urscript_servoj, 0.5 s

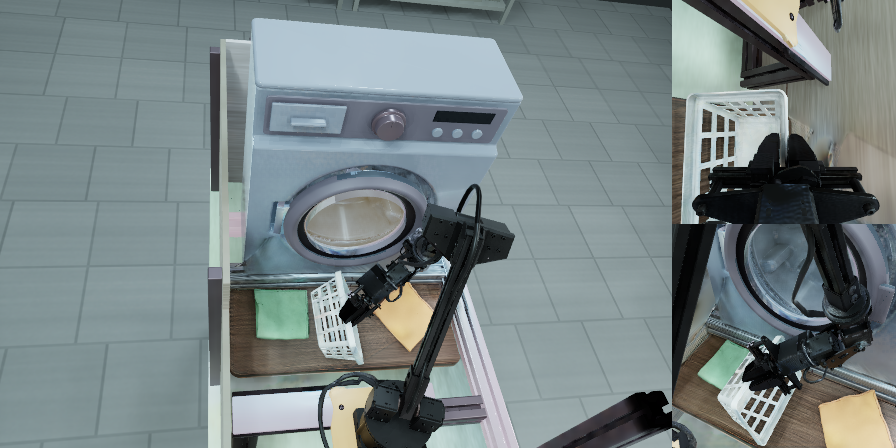R joints -19 30 35 37 79 -59, 192 30 110, -43 75 -50, -2 55 83, 7. Camera -201 250 915, 58 -22 -79, -13 -98 18
servoj([-0.3258, 0.5320, 0.6047, 0.6404, 1.3831, -1.0374])
rq_move(220)

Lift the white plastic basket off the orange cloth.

servoj([-0.3218, 0.5995, 0.5893, 0.6852, 1.3577, -1.0896])
rq_move(255)
